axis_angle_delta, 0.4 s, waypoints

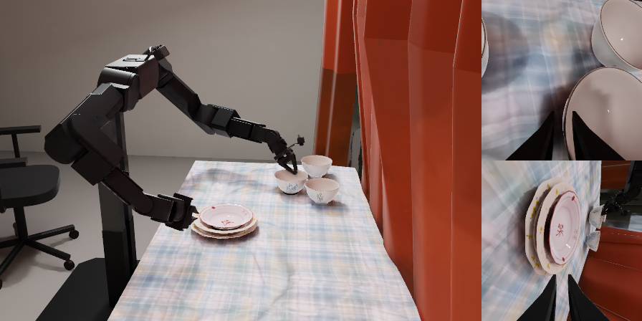R 274 -361 112, 40 78 -48, 24 42 88, 12. L 582 167 66, 58 -36 -73, -20 -93 30, 18. Camera 566 -1766 813, -10 93 -34, 99 10 0

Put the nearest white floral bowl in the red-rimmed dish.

right position: 0.2 0.2 0.6; rotation: 0.51 -0.40 0.76 0.6; gripper: 1.2
left position: 0.0 -0.1 0.0; gripper: 0.0
